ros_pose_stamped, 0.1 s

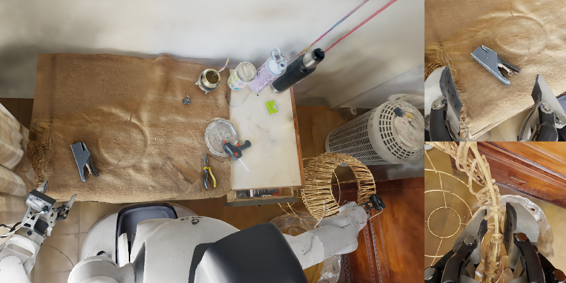R 77 -936 -39, -1 -77 -64, -93 -23 29, 17. L 247 345 170, 82 -47 -33, -49 -87 0, 84. Camera 174 215 1265, 18 -31 -93, -7 -95 30
right_pose: {position: {x: 0.0765, y: -0.9361, z: -0.0388}, orientation: {x: 0.748, y: -0.509, z: 0.235, w: 0.356}}
right_gripper: {position: 0.0170}
left_pose: {position: {x: 0.2466, y: 0.3455, z: 0.1700}, orientation: {x: 0.790, y: -0.208, z: 0.558, w: 0.148}}
left_gripper: {position: 0.0842}

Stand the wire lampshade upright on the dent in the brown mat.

right_pose: {position: {x: 0.0773, y: -0.9351, z: -0.0397}, orientation: {x: 0.748, y: -0.510, z: 0.237, w: 0.354}}
right_gripper: {position: 0.0000}
left_pose: {position: {x: 0.2466, y: 0.3456, z: 0.1701}, orientation: {x: 0.790, y: -0.208, z: 0.558, w: 0.148}}
left_gripper: {position: 0.0851}
